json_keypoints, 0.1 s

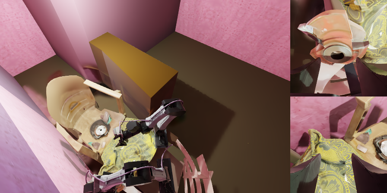R 325 -62 329, 91 29 -30, 31 -95 0, 52. L 319 173 233, -3 -19 -98, -19 -96 19, 63. Camera 136 265 1327, -3 -58 -82, -100 5 0
{"right": {"points": [215.9, -97.6, 364.4, 313.9, -27.9, 329.1, 336.0, -96.8, 328.8]}, "left": {"points": [322.5, 195.7, 351.2, 311.1, 133.2, 241.3, 327.1, 212.8, 225.5]}}

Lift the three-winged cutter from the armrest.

{"right": {"points": [215.9, -97.6, 364.4, 314.1, -28.6, 329.1, 335.8, -96.2, 328.8]}, "left": {"points": [329.9, 195.5, 351.7, 318.9, 132.8, 242.0, 335.4, 211.5, 226.0]}}
